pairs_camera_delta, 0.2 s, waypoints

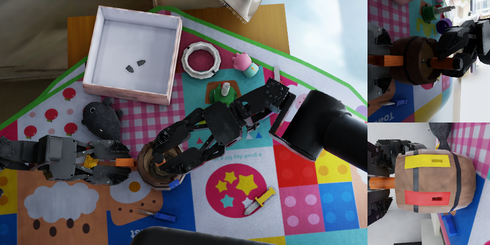R -42 71 988, -86 49 12, 46 86 -20, 20. L -124 87 1057, 88 11 46, 0 97 -23, 16. Camera 1115, 0 -23 -97

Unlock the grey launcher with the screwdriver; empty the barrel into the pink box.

R: position x=+0 y=-2 z=+0 rotation rx=+0.2 ry=+0.2 rz=+0.4 grip=-20 | L: position x=-1 y=+2 z=+2 rotation rx=-0.3 ry=-0.2 rz=+0.0 grip=-16
